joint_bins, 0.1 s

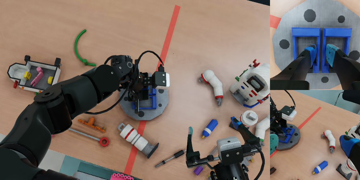R joints -40 31 12 113 18 23 6, 243 -176 222, 86 44 -26, 47 -87 10, 95. L joints -47 -4 67 32 -27 -40 34, 333 9 33, 6 -35 -94, -96 -28 5, 13. Camera 60 -38 912, 30 9 -95, 28 -96 0

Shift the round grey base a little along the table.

128 128 128 128 128 128 128 255 126 131 129 122 129 126 126 0
